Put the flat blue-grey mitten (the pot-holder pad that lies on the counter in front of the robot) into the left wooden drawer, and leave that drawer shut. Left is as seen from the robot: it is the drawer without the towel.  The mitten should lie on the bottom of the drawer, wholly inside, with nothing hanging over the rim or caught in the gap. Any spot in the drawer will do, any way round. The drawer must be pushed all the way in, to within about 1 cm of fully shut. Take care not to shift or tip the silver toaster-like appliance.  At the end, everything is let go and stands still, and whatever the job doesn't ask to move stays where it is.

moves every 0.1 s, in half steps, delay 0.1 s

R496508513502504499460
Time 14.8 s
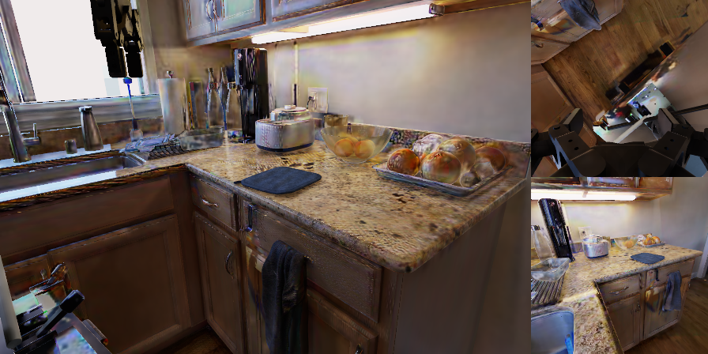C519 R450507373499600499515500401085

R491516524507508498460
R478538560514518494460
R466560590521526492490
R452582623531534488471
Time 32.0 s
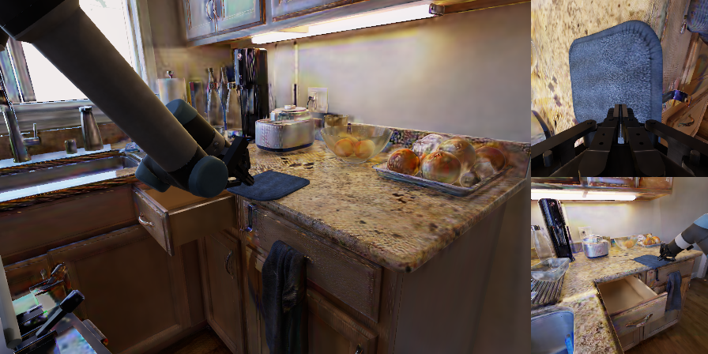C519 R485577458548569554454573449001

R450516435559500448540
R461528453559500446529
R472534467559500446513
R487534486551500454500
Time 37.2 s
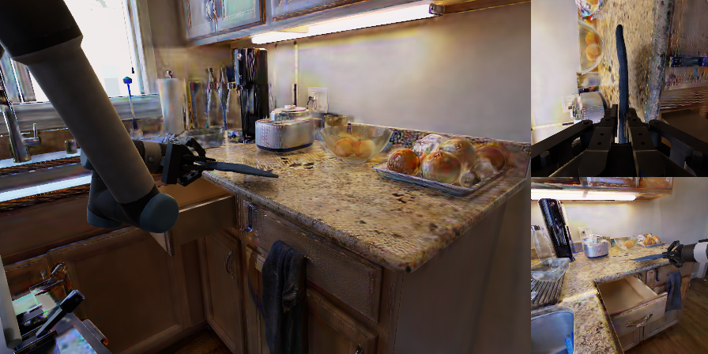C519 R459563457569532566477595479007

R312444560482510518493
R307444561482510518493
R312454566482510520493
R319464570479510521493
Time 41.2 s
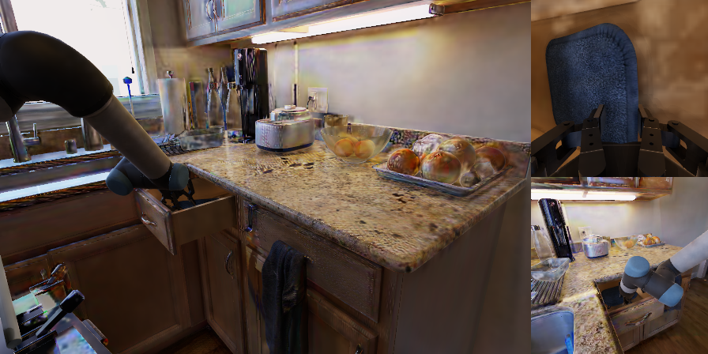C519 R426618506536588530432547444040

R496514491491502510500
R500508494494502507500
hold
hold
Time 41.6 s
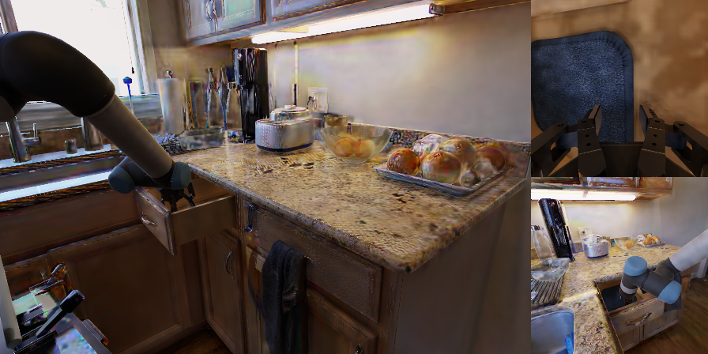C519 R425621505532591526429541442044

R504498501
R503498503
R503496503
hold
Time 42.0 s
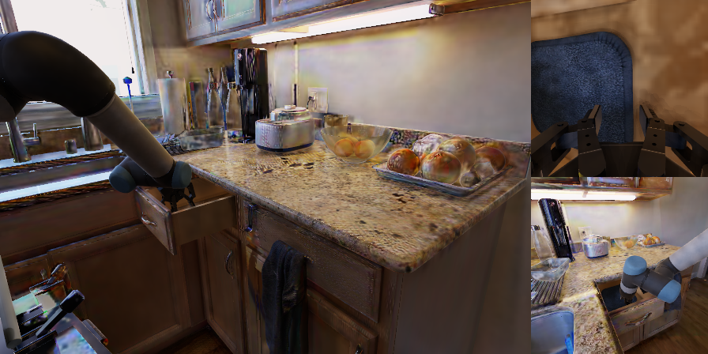C519 R425621505531592525429540442044

hold
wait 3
R498492499
R498482499
R497454497498500501481
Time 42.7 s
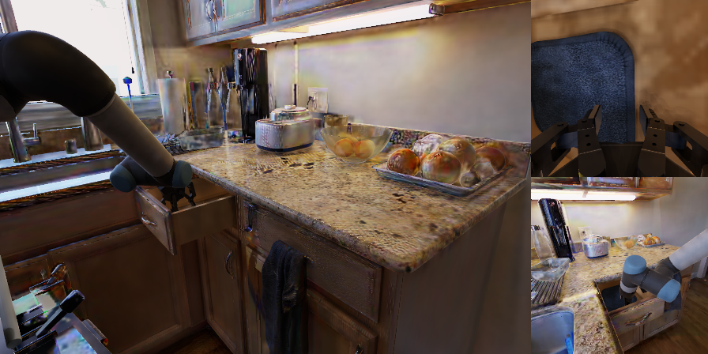C519 R425620505531592525429540443044

R495426496497498503481
R486390490497498503460
R482362484499500502460
R461342468503500497470
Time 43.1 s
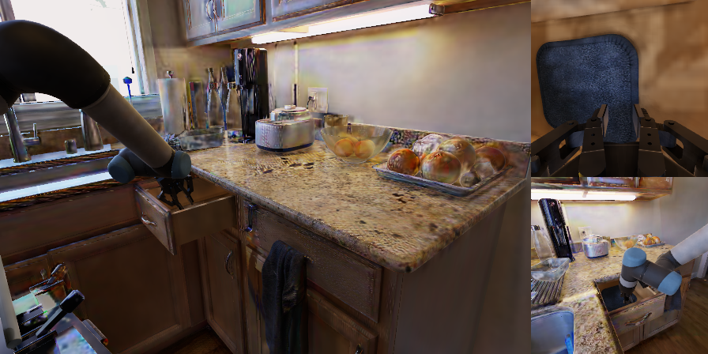C519 R425612505531592525429539442027

R443334452504500493475
R412358429504500493490
R391382410505500491500
R369424393504500493500
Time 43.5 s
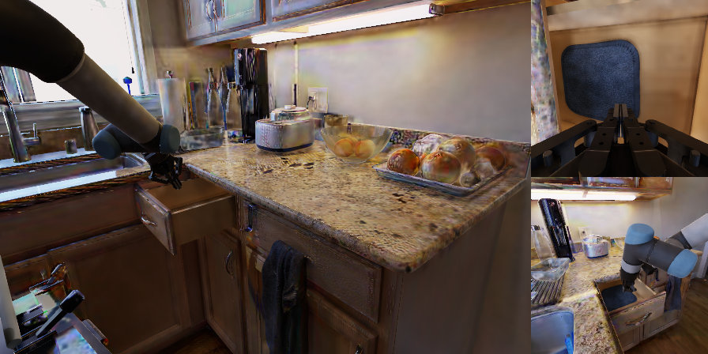C519 R419592500532591526429542443001

R354458380504500495500
R357498383
R366528388
R400566415
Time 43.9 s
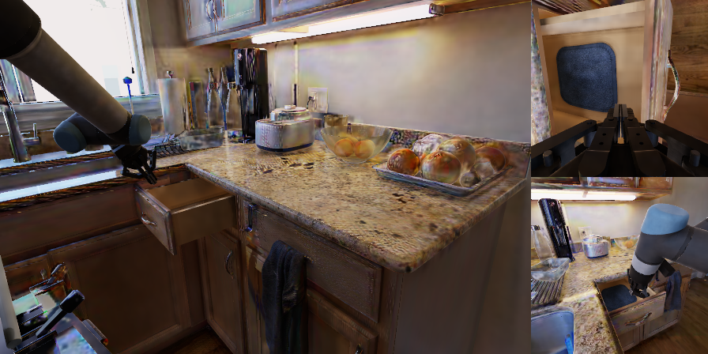C519 R403585487535590528430545444001

R431596436
R461608462
R485614481
R496596491
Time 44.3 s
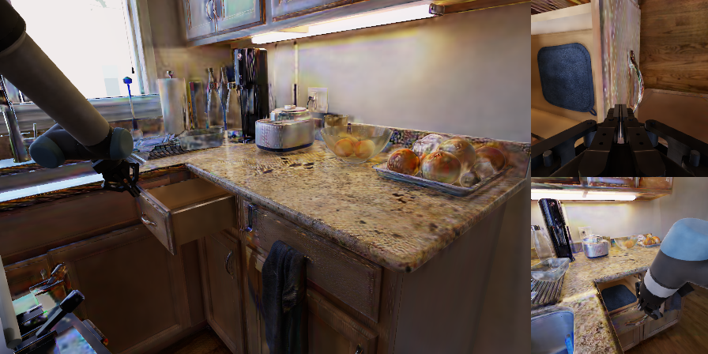C519 R394594480535589529430545445001

R503578497
R503554497
R503536497
R502526494
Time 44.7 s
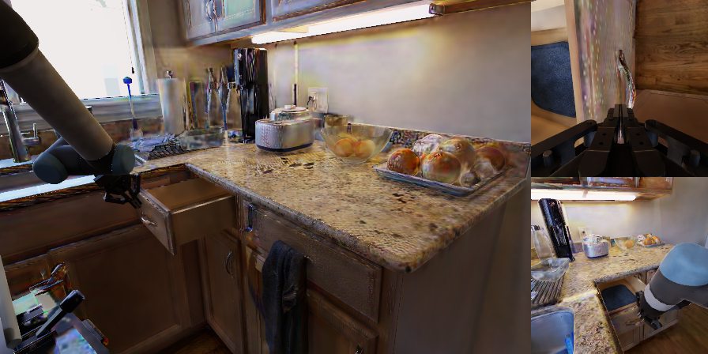C519 R394602480535589529430545445001

R502518494
R500516494
R500514494
R500512494
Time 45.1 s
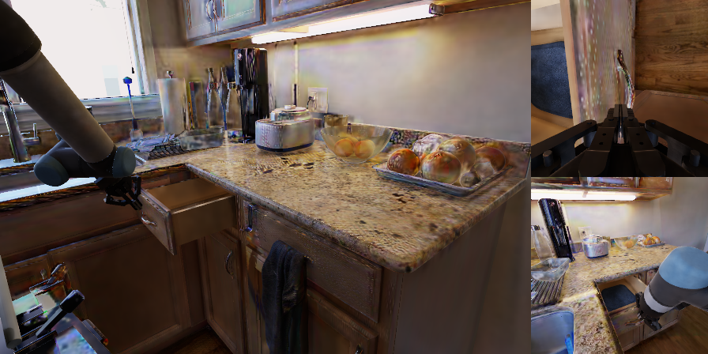C519 R394604480535589529430545444001

R499510496
R501506498
hold
hold
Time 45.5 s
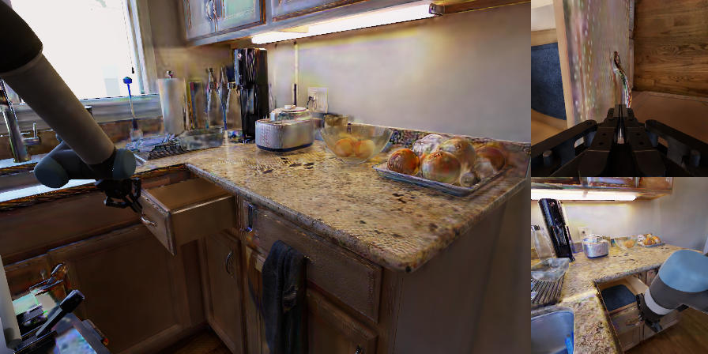C519 R394605479535589528430545444001

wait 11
R501498502
R503498503
R510498507502500499499
R515498513
R525500520504500495499
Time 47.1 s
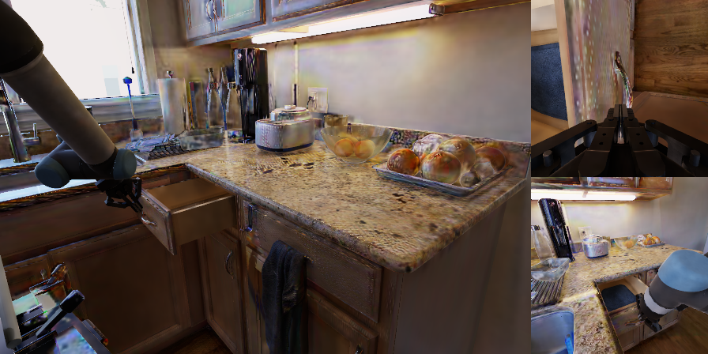C519 R394605480535589528430545444001

R532502526504500493499
R547504539507500490499
R559506546511500484499
R578508562516500480499
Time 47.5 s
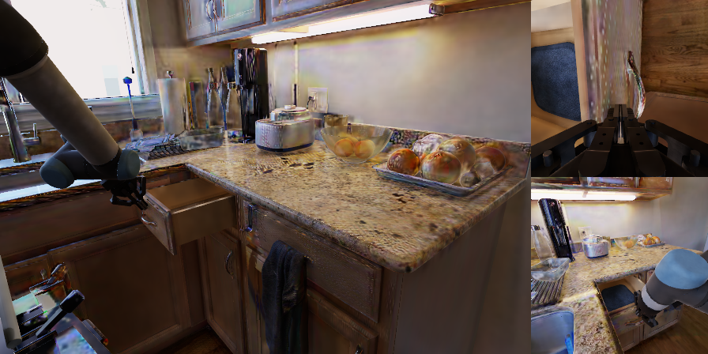C519 R398604483537588530432548445001

R593508575520500475499
R605508585523500469499
R612508589527500466499
R617508592529500465499
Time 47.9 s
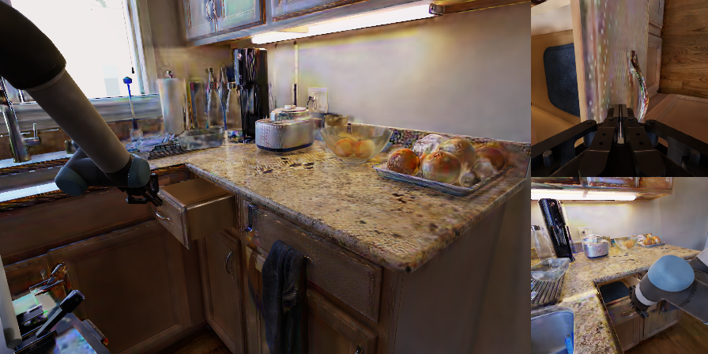C519 R408605491546581537437559449001

R620508595530500463499
R619506593529500465499
R616506590527500466499
R604506580523500471499
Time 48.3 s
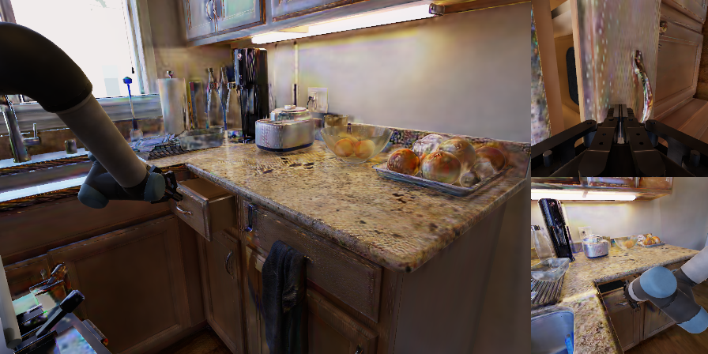C519 R423605503557568546447573457001

R594506571520500475499
R578504560516500482499
R568504551511500484499
R551504538507500490499
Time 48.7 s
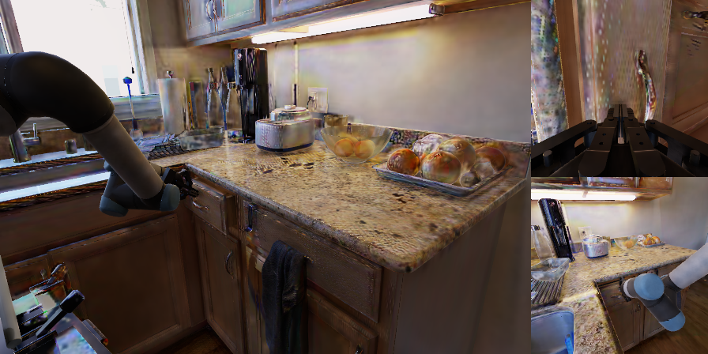C519 R434605512563557552456582464001

R540504528504500493499
R526506518
R516506509
R509506505
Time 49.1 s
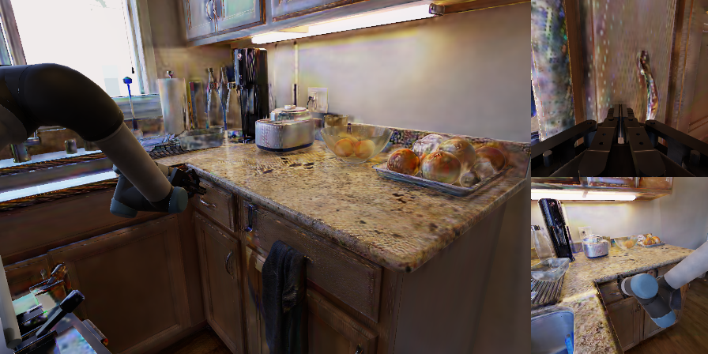C519 R439605516565554553458584466001

R504506501
R502508501
R502508499
R501508498
R501506498
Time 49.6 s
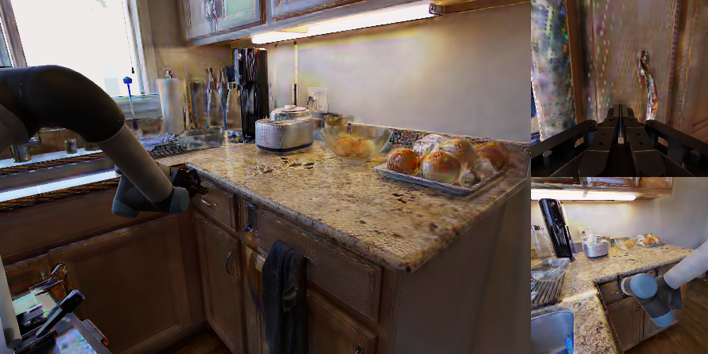C519 R440605517566553554459585466001

R501504498
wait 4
R500502500
R502502501
R501502502
hold
R501500502
R503500503
R503500503
R503500503
R503500503
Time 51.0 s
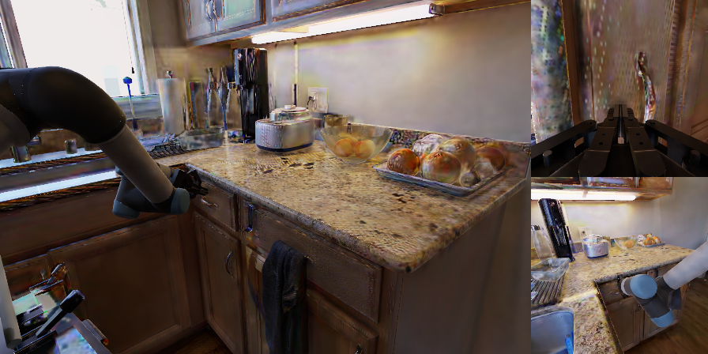C519 R440606517566553553459585466001

R503500503
hold
R500500500
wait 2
R499500498
R499498498
R497498495
R495498494
R494496492
R493496494
R495494494
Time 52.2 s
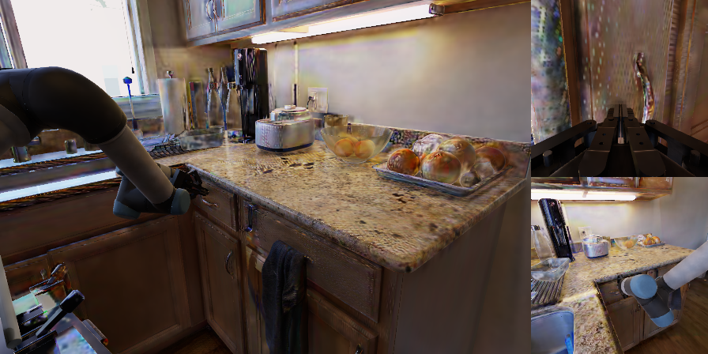C519 R441606516566554553459584466001

R495492496
R494490498
R496490499
R489488495502500501524
R482488489502500501524
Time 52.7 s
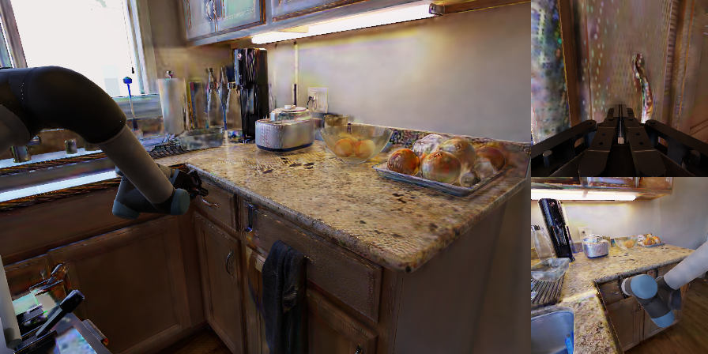C519 R440606516566554553459584466001

R466486475502500499524
R450482463501500498524
R430472446502500499540
R417464434503500497540
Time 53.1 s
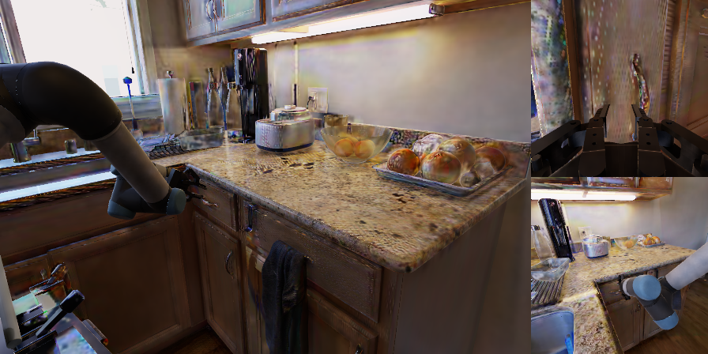C519 R436604513566553553459585466025

R409456426503500497540
R405450420504500495540
R418454432504500495540
R433462443503500497530
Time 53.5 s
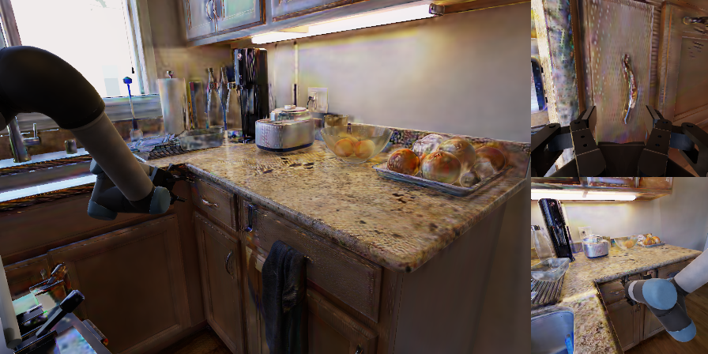C519 R427599505566552554460586467060

R455474462503500497520
R471484477501500498519
R482492489501500498506
R491496495
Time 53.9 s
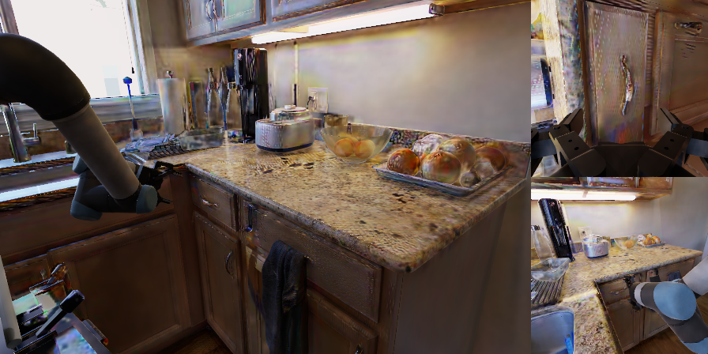C519 R421596500567550555461587468085

R494498498
hold
hold
hold
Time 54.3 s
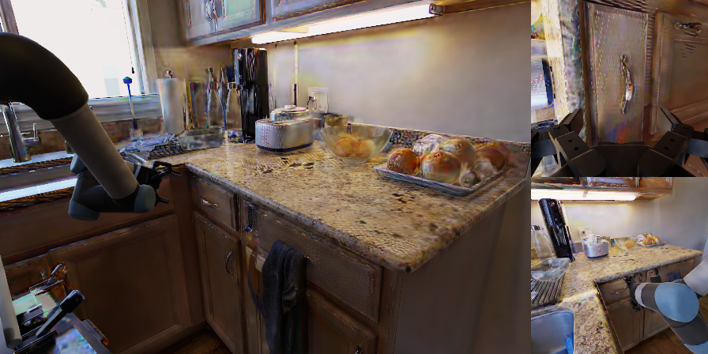C519 R420595499567550554461587468085

hold
hold
hold
hold
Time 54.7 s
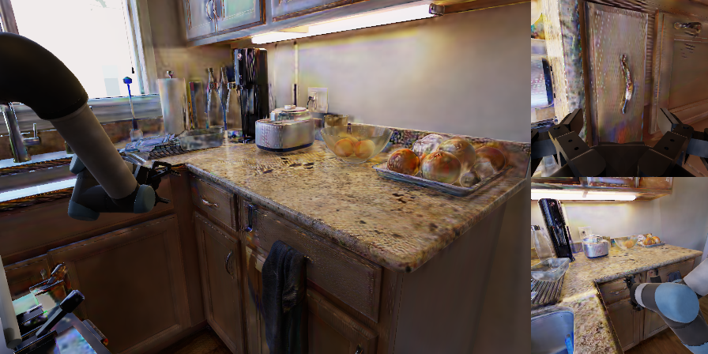C519 R420595499567550555461587468085

hold
hold
hold
hold
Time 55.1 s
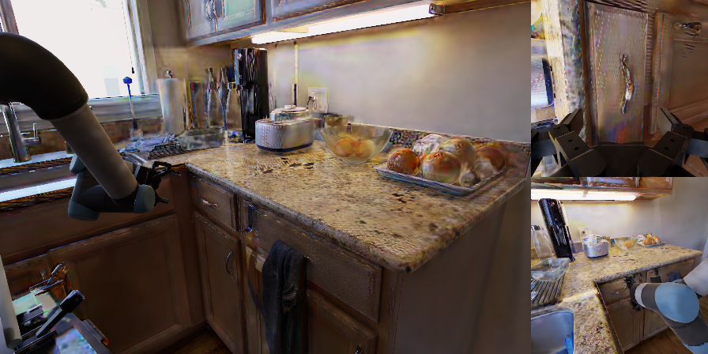C519 R420595499567550555461587468085

hold
hold
hold
hold
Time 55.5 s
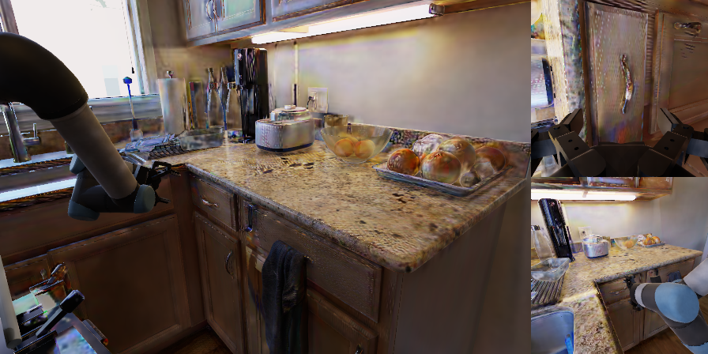C519 R420595499567550555462587468085

done
